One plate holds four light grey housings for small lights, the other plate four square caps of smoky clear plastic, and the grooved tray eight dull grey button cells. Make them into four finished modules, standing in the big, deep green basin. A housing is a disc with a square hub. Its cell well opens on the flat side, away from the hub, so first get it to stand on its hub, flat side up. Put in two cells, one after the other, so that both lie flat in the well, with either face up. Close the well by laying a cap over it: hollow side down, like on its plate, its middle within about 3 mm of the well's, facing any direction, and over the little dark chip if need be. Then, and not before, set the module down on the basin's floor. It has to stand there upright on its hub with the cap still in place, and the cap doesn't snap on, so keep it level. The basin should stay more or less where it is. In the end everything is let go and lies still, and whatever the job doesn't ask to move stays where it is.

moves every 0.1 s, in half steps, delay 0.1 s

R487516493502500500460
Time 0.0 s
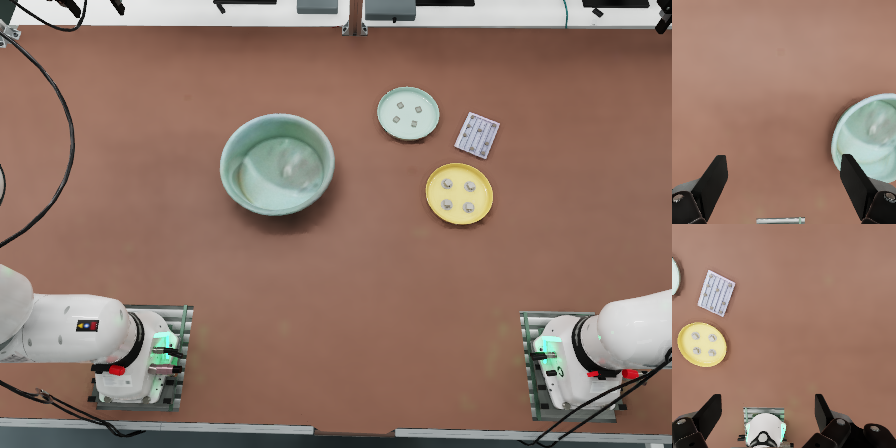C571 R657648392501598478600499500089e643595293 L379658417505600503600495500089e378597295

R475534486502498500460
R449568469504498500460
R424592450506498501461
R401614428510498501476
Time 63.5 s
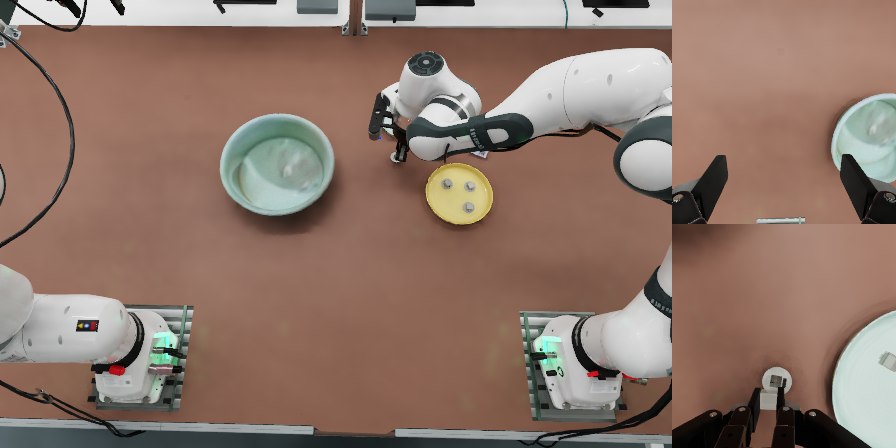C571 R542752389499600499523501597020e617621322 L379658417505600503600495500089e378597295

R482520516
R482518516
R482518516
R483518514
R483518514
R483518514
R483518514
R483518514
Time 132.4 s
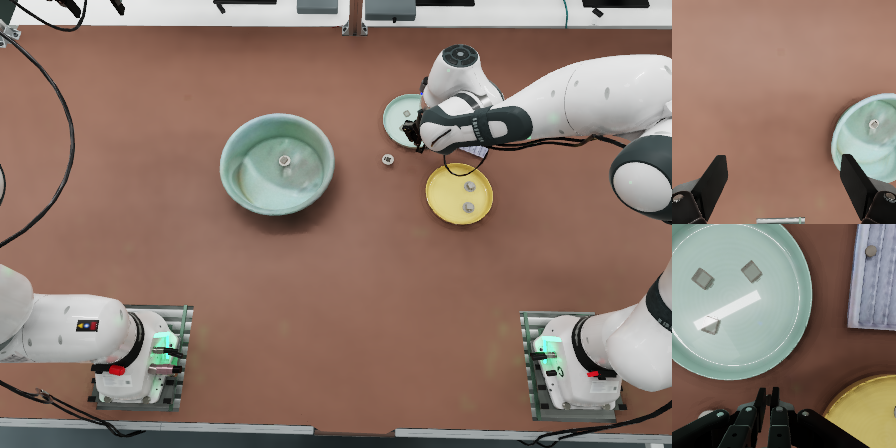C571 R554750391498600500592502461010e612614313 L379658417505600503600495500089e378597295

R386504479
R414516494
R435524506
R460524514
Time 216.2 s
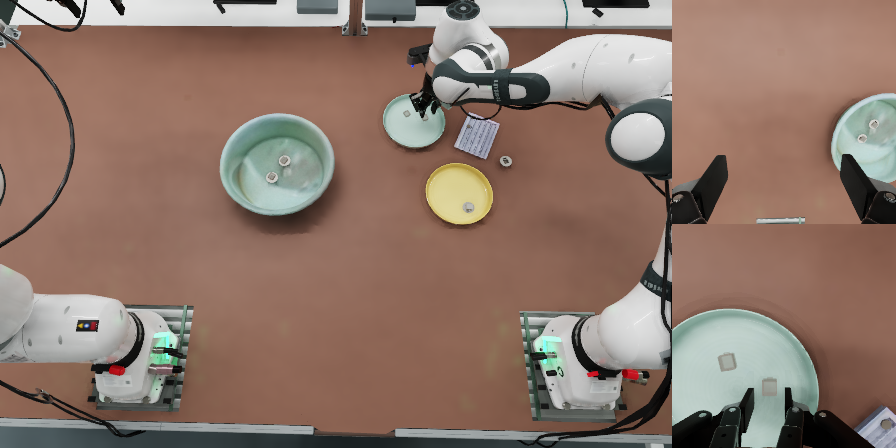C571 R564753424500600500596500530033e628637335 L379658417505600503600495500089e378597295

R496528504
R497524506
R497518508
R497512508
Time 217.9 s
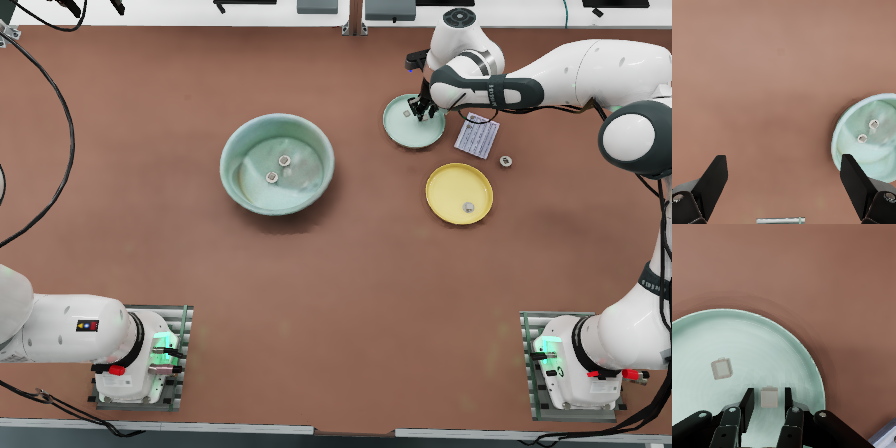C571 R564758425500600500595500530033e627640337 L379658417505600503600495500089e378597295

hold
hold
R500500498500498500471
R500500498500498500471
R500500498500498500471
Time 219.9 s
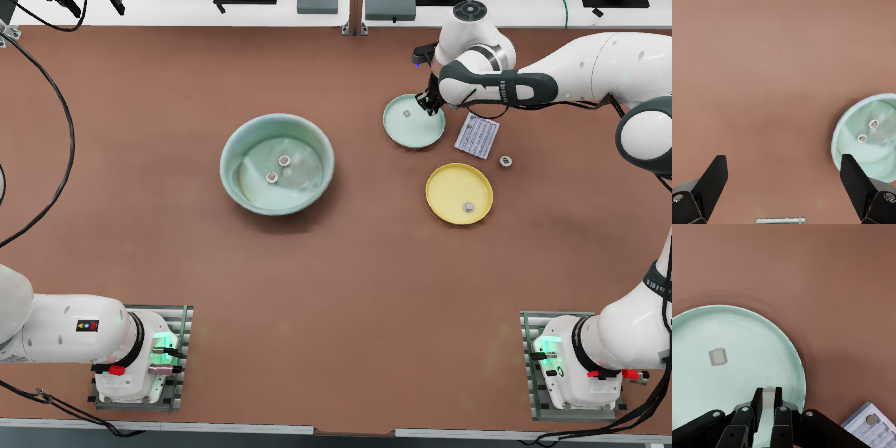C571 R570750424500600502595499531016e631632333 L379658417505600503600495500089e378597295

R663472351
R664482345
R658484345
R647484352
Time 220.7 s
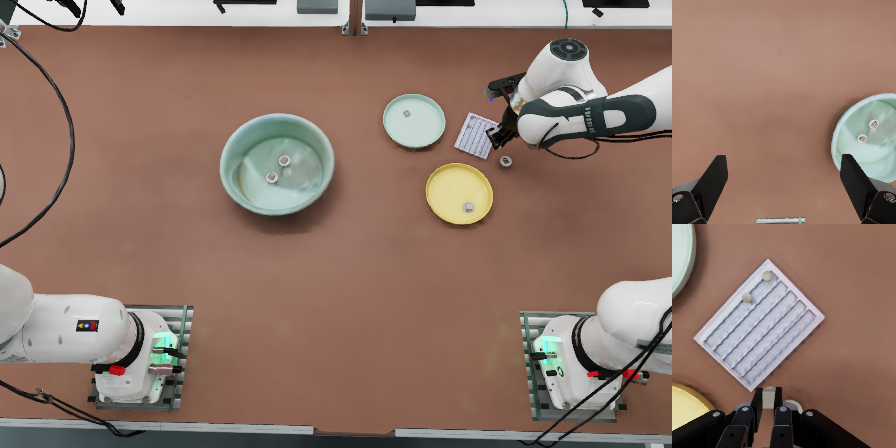C571 R613748393499600501595500532016e649606311 L379658417505600503600495500089e378597295

R544514438
R520510458
R511504473
R510496483
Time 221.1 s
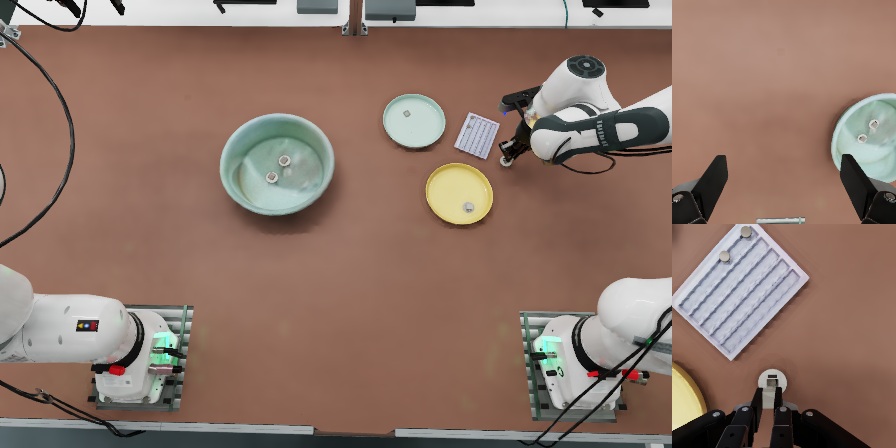C571 R619750386499600500595500532016e650603306 L379658417505600503600495500089e378597295

R509494487
R509492487
R509492487
R509494487
R509494487
R509494487
R511494487
R511494487
R509492487
R509492487
R509492489
R509492489
R509492489
R509492489
R509492489
R507492489
R505492490
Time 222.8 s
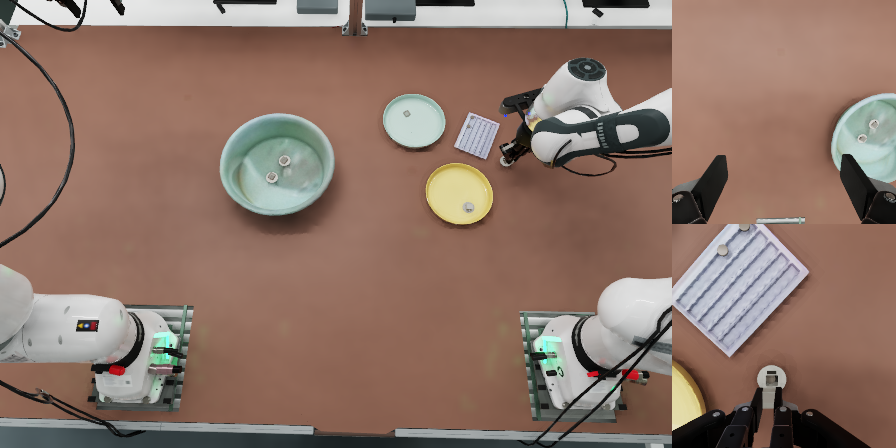C571 R620751385500600500595500531016e649603306 L379658417505600503600495500089e378597295

R503494494
R498496498
R498496498
R496498500
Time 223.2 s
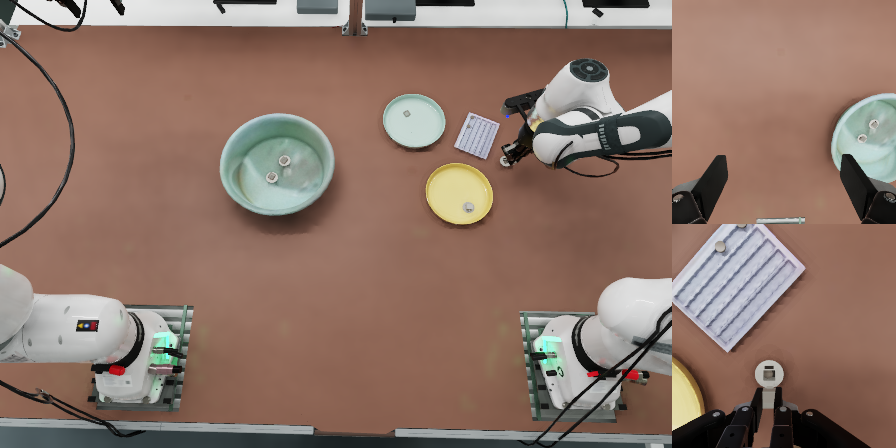C571 R621750384500600501595499531016e649602305 L379658417505600503600495500089e378597295

hold
R493504505
R491512513
R488518519
R485522527
R486526525
R484528525
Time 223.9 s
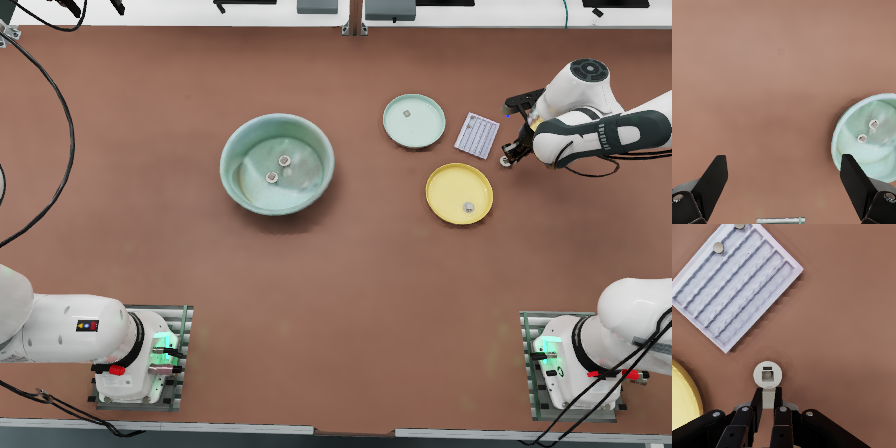C571 R621750385500600501595499531016e649602305 L379658417505600503600495500089e378597295

R486528521
R486526519
R488522519
R488520519
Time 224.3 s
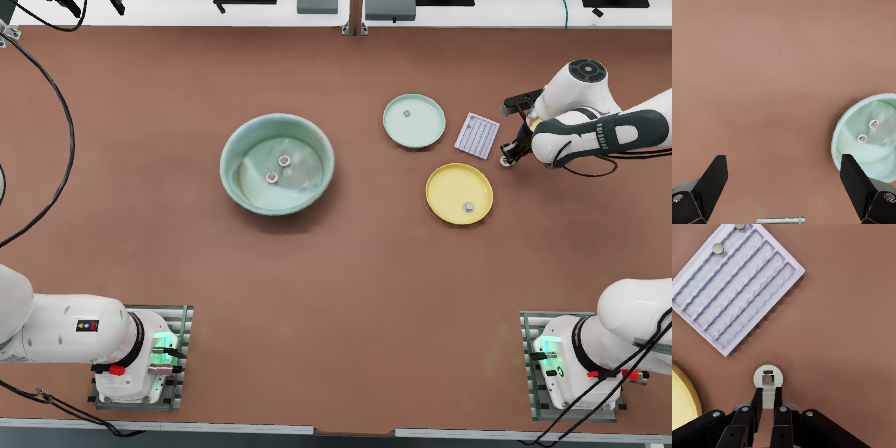C571 R620751385500600501595500531016e649603306 L379658417505600503600495500089e378597295

R488520519
R488520519
R486520519
R486520517
R486520517
R488520517
R488520517
R488520517
R488518517
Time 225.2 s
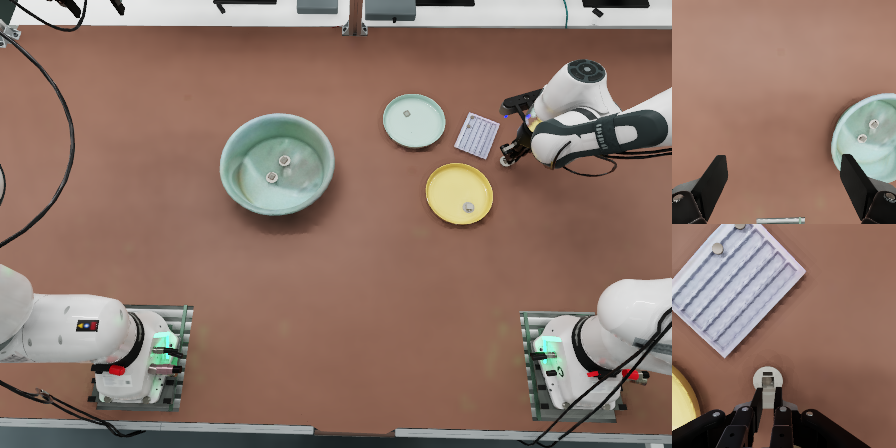C571 R620752386500600501595500532016e649603307 L379658417505600503600495500089e378597295

R489514513
R495508508
hold
hold
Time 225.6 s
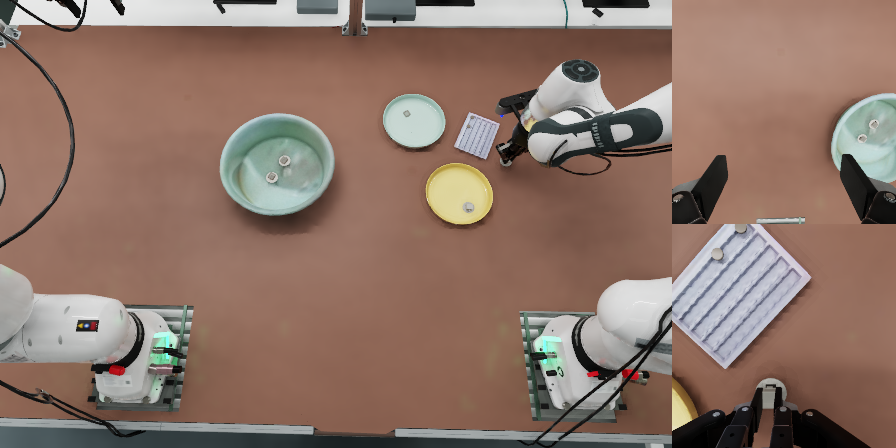C571 R619755387499600500595501531016e650606310 L379658417505600503600495500089e378597295

R502496500
R500494500
R500496498
R500496498
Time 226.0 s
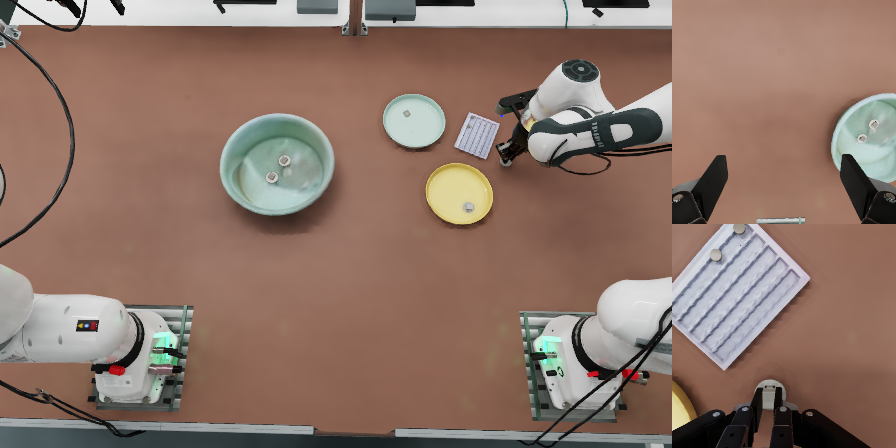C571 R619755388499600500595501531016e650606310 L379658417505600503600495500089e378597295

R502496498
R502496498
R502496498
R502496498
R502496498
R502496498
R502496498
R502496498
R502496498
R502496496
R502496496
R502496496
R502496496
R502496496
R502492496
R502490498
R500490498
R500490498
R498494498
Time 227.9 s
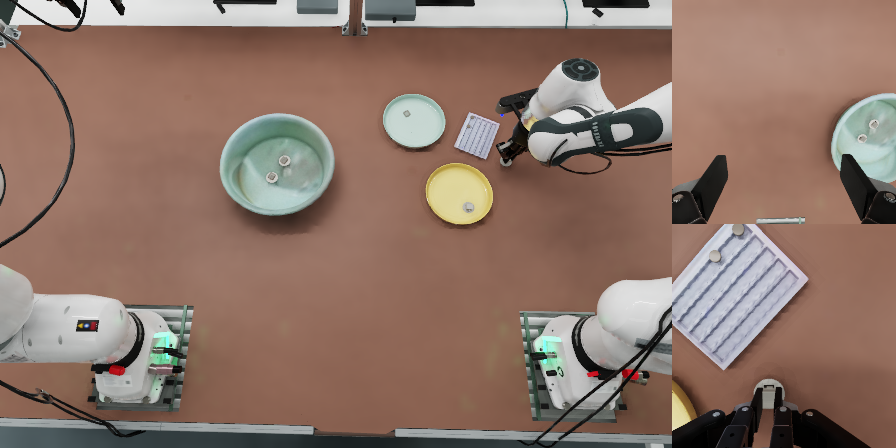C571 R619754388500600500595500531016e650605310 L379658417505600503600495500089e378597295

R498496496
R496498496
R496500496
R496500496
R496502496
R496502496
R496502496
R496502496
R498504496
R498504496
R498504496
R498504496
R498504496
R498504496
R498502496
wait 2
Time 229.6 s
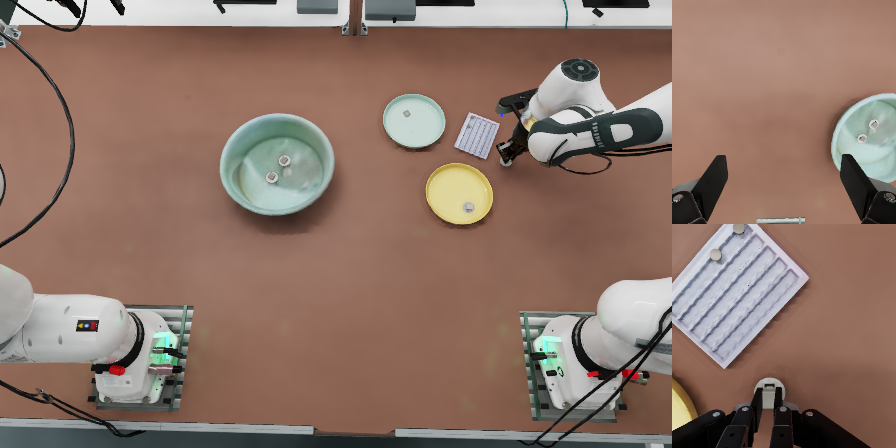C571 R619754387500600500595500531016e650605310 L379658417505600503600495500089e378597295

hold
hold
R498500502500500500532
R498500502500500500532
R498500502500500500532
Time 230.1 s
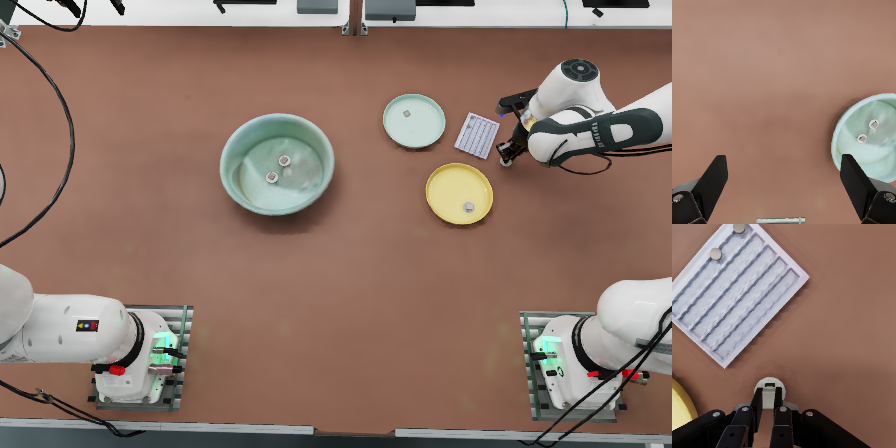C571 R619754387500600500595500531021e650605310 L379658417505600503600495500089e378597295

R500500502500500500522
R500500502500500500509
hold
hold
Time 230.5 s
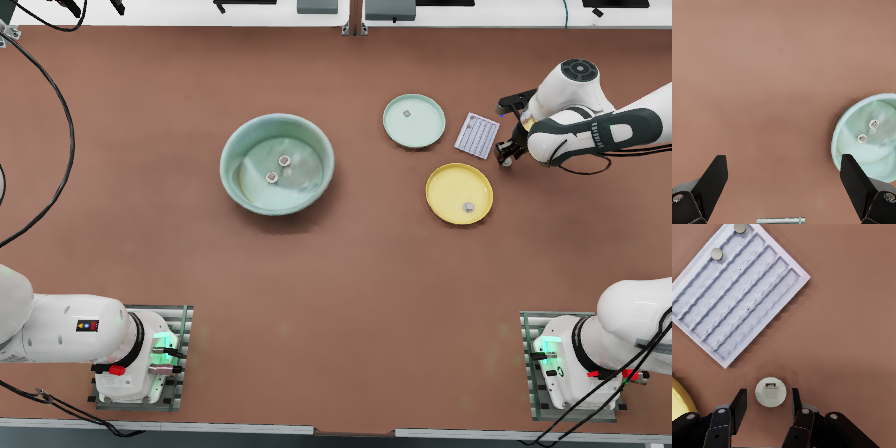C571 R619754387500600500595500531047e650605310 L379658417505600503600495500089e378597295

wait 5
R500504502510500503500
R500506504519500508500
R502510502529500511500
R505512494533500511500
R507510491535500509500
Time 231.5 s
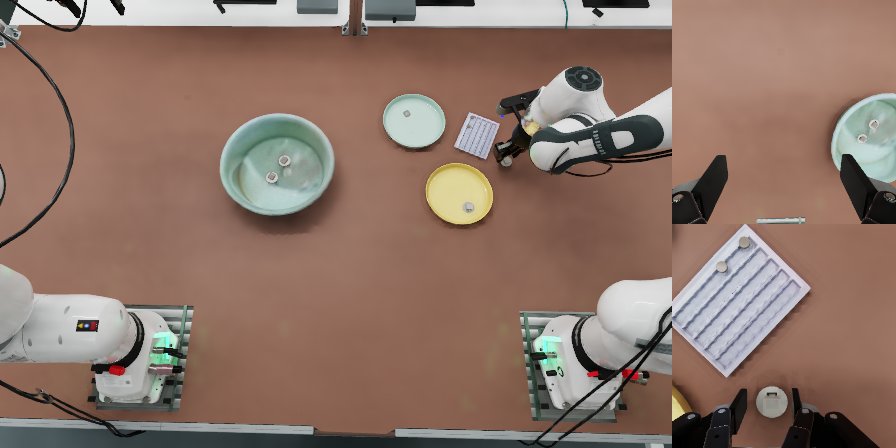C571 R618755389496599509595501531047e650605310 L379658417505600503600495500089e378597295

R505506490535500509500
R503500490523500506500
R501496490514500503500
R501494494506500501500
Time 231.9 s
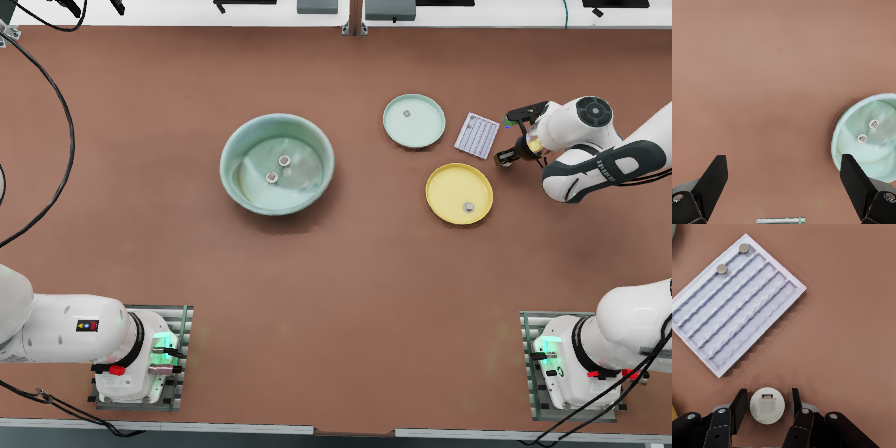C571 R619758389492597524595501531047e648606311 L379658417505600503600495500089e378597295

R500494496
R502494496
R504494496
R504494496
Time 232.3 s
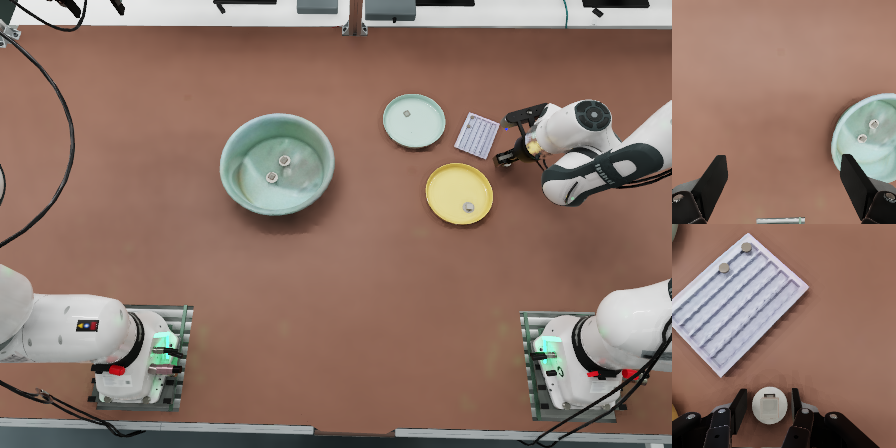C571 R618759388492597525595500531047e646606312 L379658417505600503600495500089e378597295

R504494496
R502494496
R502492496
R502492496
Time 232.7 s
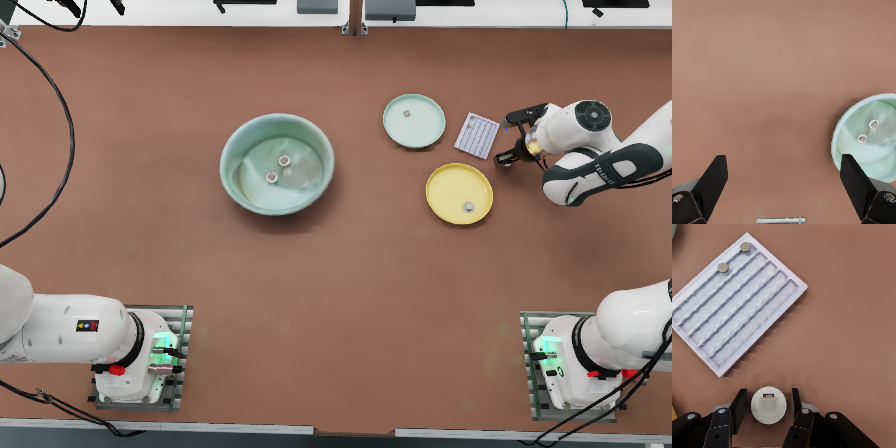C571 R618759389492596525595500531047e646606312 L379658417505600503600495500089e378597295

R502492496
R502492496
R502492496
R502494496
R505494494
R503494494
R502496496
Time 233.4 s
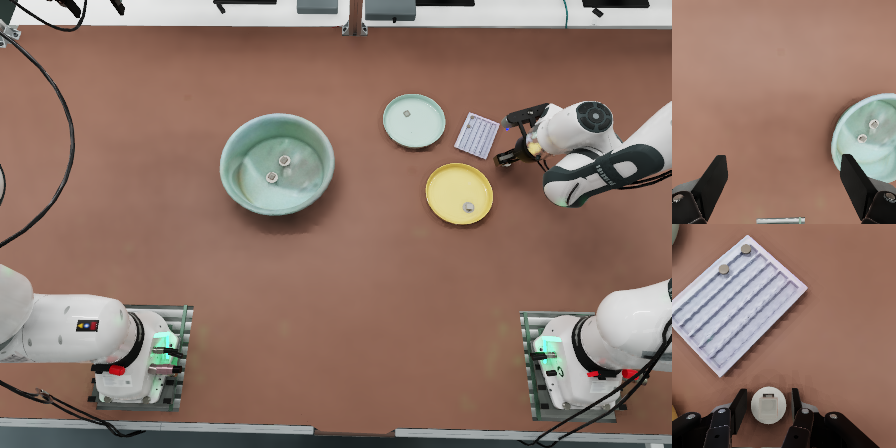C571 R618759389491596526595500531047e646606311 L379658417505600503600495500089e378597295

R502496496
R500496496
R500496496
R500496496
R500496496
R502496498
R502496498
R502496498
R502496498
R502498498
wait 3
R500498498500500500473
R500498498500500500473
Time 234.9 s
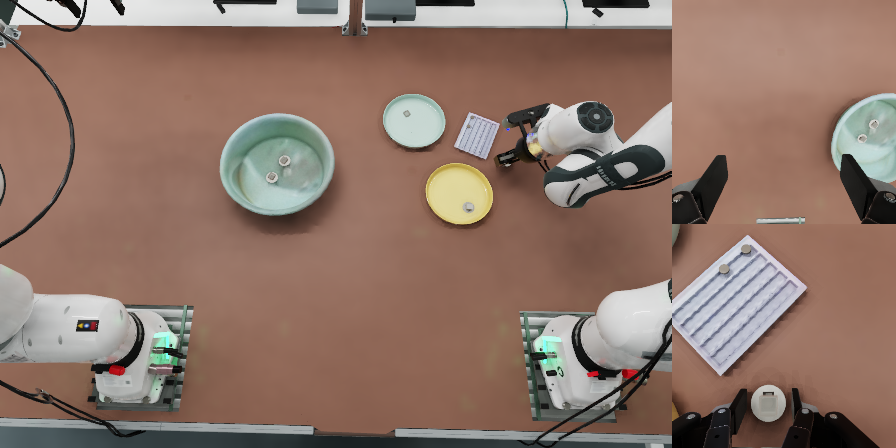C571 R619758388491596526595500531047e646606311 L379658417505600503600495500089e378597295

R500498498500500500474
R500498498500500500488
R500500500500500500488
R500500500500500500488
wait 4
R500480500500496500490
R500458500500492500490
